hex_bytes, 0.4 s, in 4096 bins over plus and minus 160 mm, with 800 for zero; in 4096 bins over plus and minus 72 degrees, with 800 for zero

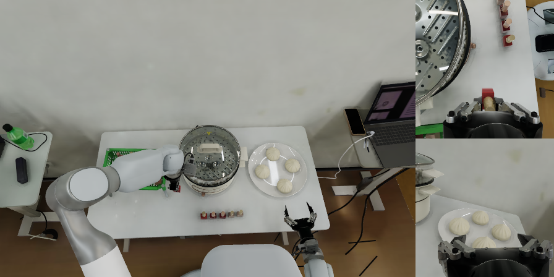R 409 1174 326, -1 32 95, 96 -25 10, 90. L -124 1148 392, -1 100 0, -13 0 -99, 21. Camera 1348, 1 87 49, 100 -1 0

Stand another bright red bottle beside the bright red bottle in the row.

80080080080080080000098393FA2980180B799D23
